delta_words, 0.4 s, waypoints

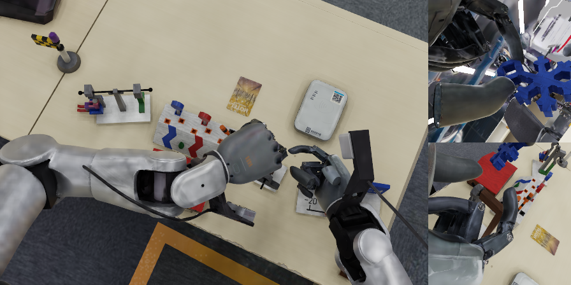R 142 1004 254, -99 -10 12, 8 29 95, 27, tips -49 147 34, -13 176 84, -19 121 31, -40 123 35, -59 115 34. L 87 980 274, 13 70 70, -95 29 -11, 22, tips 45 -120 85, 40 -150 119, 16 -111 61, -1 -116 67, -23 -112 66. Camera 1228, 0 96 28, 100 0 0

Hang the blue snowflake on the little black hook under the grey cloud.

R right 0 close 3t499500500r500500500 L right 9 down 2 near 3 tipaway 1 cw 1 tipleft 1 close 16t500500500i500500500
